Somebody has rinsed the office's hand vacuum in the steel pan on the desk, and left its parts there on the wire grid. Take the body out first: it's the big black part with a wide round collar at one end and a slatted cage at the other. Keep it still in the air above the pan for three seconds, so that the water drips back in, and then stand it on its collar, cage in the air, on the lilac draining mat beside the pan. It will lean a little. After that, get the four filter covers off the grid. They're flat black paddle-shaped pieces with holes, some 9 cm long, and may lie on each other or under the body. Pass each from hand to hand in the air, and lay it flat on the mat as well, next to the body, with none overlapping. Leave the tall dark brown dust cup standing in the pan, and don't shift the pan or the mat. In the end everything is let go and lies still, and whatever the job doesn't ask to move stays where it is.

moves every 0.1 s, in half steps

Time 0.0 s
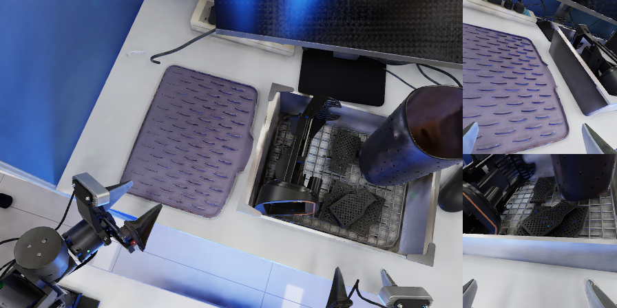C573 R558674252494539592597525496088 L460668287569529566572457445088

L522470501488508496493
L546438504476518491493
L564418512471522487489
L571424513469524485492
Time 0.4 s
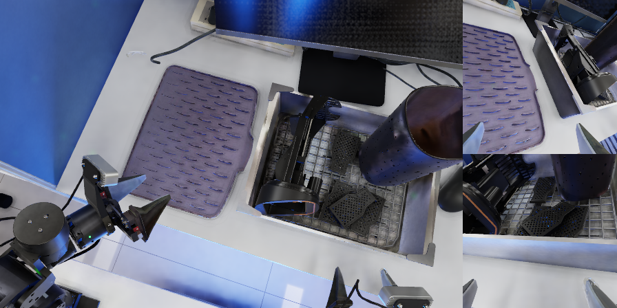C573 R558674252494539592597525496088 L469658289576536555565447445077

L573438521467522487489
L577446525465522487493
L571460529468518489490
L567466529472516491492
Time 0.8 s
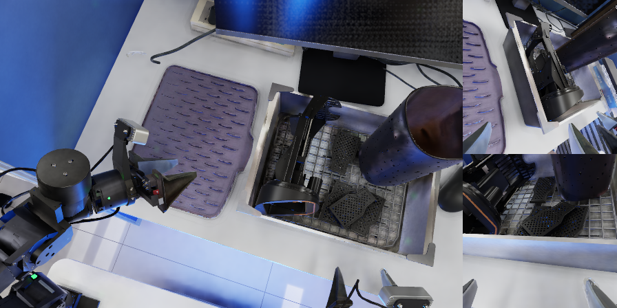C573 R558674252494539592597525496088 L482649295584541537554431452064

L553476524478514493500
L553482524478514493492
L559488530474514493493
L553490528476512493500
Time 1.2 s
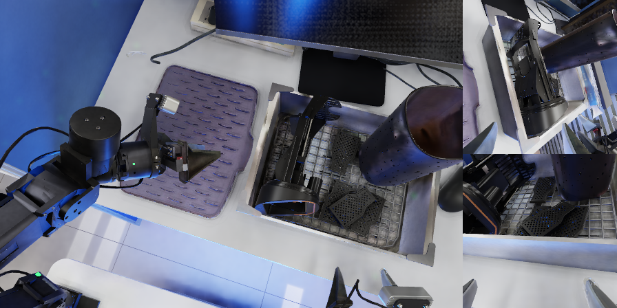C573 R558674252494539592597525496088 L493647302588542523548422459055

L553496528476512493493
L557502532474514493493
L551504528476512493500
L549508528476512493492
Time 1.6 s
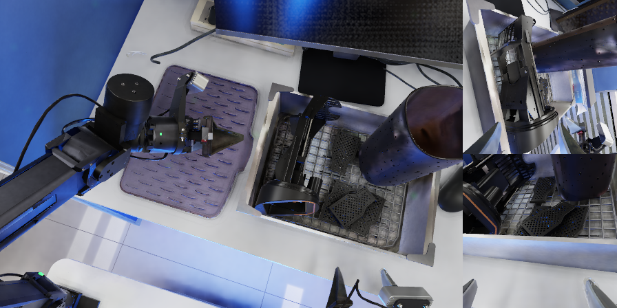C573 R558674252494539592597525496088 L503649308590542510543415469047

L553512532474512493493
L547516528476512495500
L545522526476512495492
L547524526474512495492
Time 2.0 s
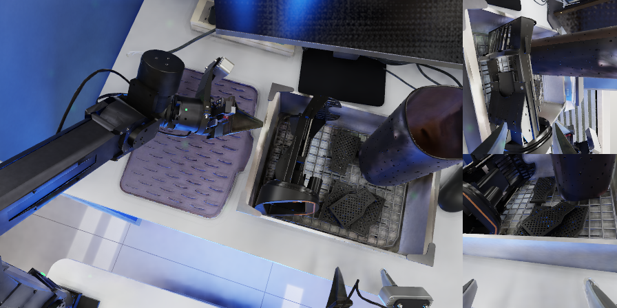C573 R558674252494539592597525496088 L512654315592540498539410480037

L543526524476510495500
L524512511484508497500
L518510507488508496493
L520510509488508494493
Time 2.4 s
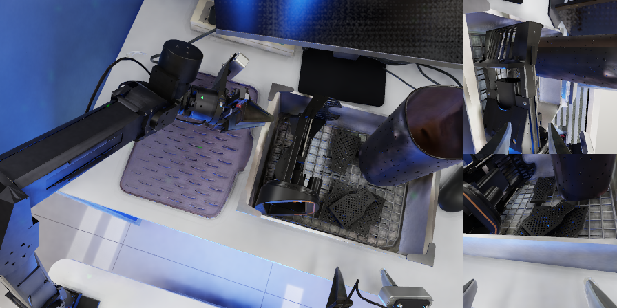C573 R558674252494539592597525496088 L518658319592538490537408488030

L518518509488506496500
L516512505490504496500
L514502505492504496500
L512500504494506496500
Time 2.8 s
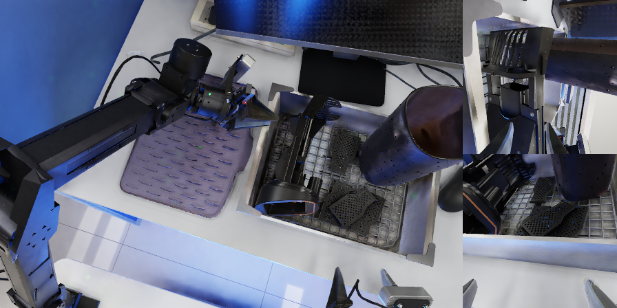C573 R558674252494539592597525496088 L520662321592536486536407494028

L510502504494506496500
L510504502494504498500
L510506502494504498500
L508502500494504498500
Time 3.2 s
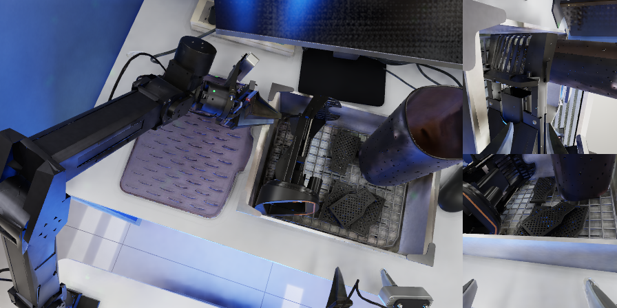C573 R558674252494539592597525496088 L522664322592535484535407496028

L506498496496504498500
L502494496
L502492496
L502494494
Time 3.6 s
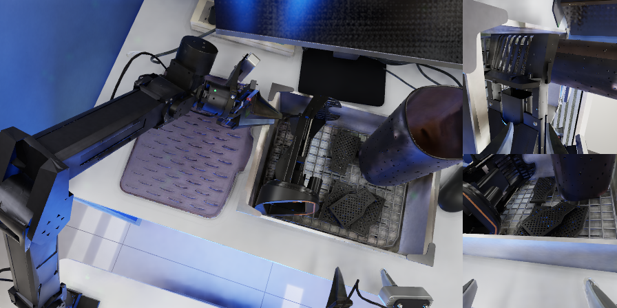C573 R558674252494539592597525496088 L522664322592535483535406497028

L502494496
L502494496
L502496498
hold
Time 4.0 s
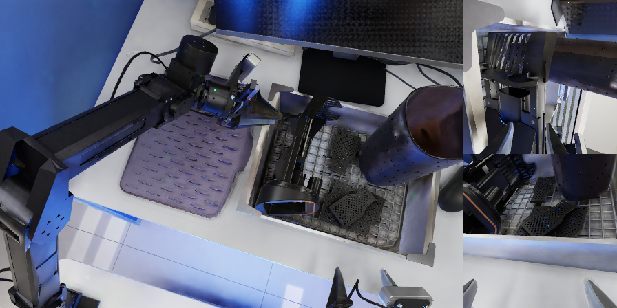C573 R558674252494539592597525496088 L522664322592535482535406497028

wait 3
L526506495498498498500
L550510490
L556514490
L544512496
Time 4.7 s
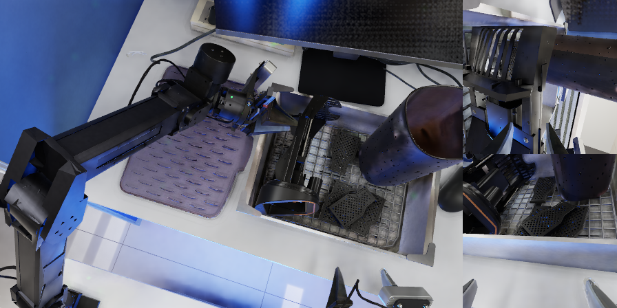C573 R558674252494539592597525496088 L530666319592533480534406498028

L532510505502494500500
L528510505502494500500
L524508503
L520506505
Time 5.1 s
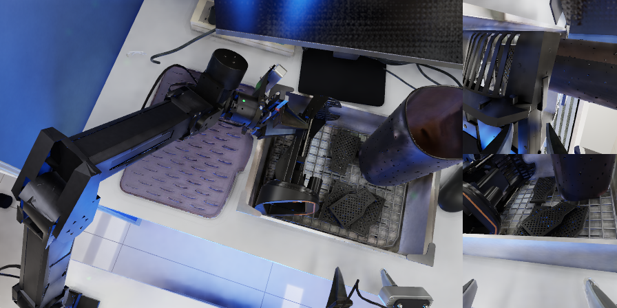C573 R558674252494539592597525496088 L535667318592533482534406499028

L514504505
L512506504
L508508502
L508510500
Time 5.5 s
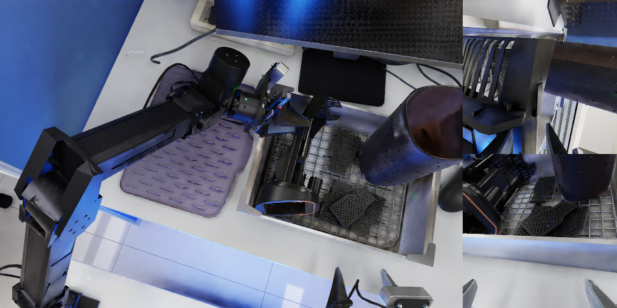C573 R558674252494539592597525496088 L536667319593533482533406499028

L506510500502498502490
L506510500502498502490
L506508500502498502495
L504504500
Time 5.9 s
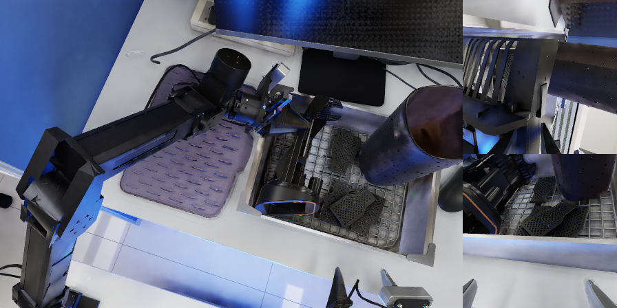C573 R558674252494539592597525496088 L537667319593533483533406499020

L502504500
L500506502
L502500500500500502489
L506494500500500502489
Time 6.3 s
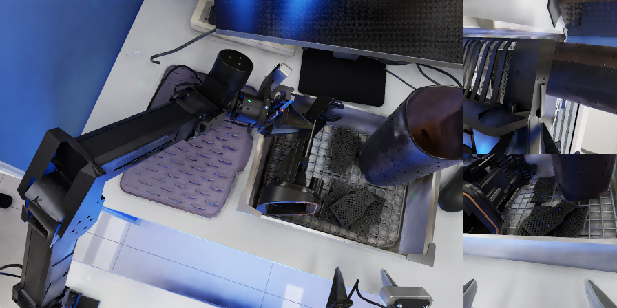C573 R558674252494539592597525496088 L538667319593533483533406497018

L510486498498500502482
L508480500498498500484
L508468500498498500484
L508454500500498498484
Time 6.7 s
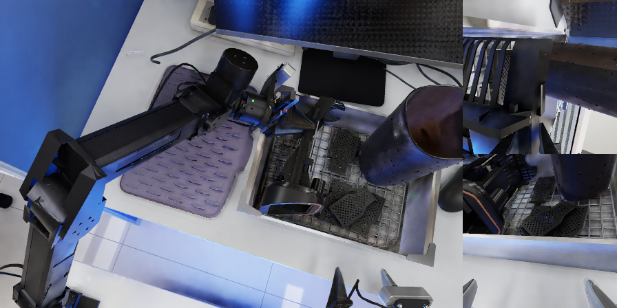C573 R558674252494539592597525496088 L539667318592536483536407498017

L506422504
L506392506504502494490
L506380500518504489490
L506388494532506487489
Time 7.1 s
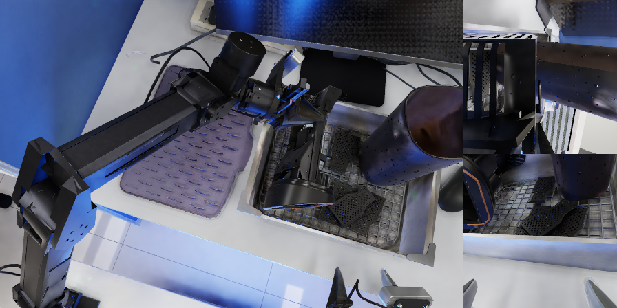C573 R558674252494539592597525496088 L541654318592536484535407494012

L508406488540506486489
L509412484545506484489
L505414484545508484490
L505416480545510482490
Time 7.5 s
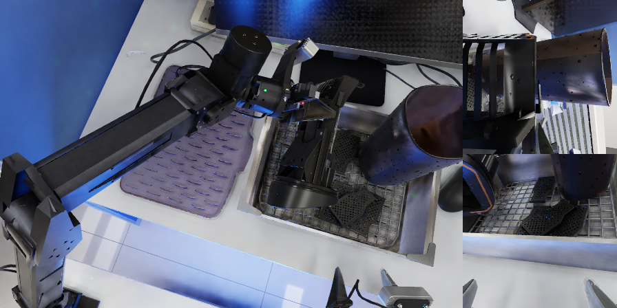C573 R558674252494539592597525496088 L543643315593535489530410468012

L503420478543510484490
L503420478545510484490
L501418478545508484490
L501420478545508484490
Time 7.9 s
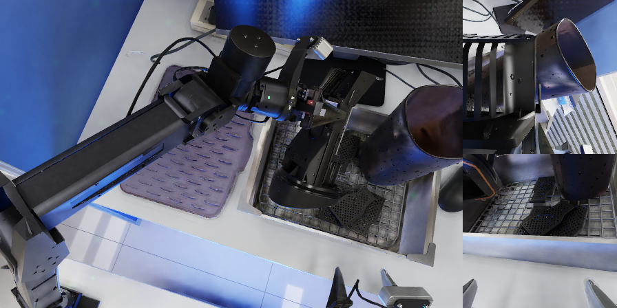C573 R558674252494539592597525496088 L544634312594532493523420444012

L499418476545508484490
L499418476547506484490
L497436484532504487490
L498454494518502489490
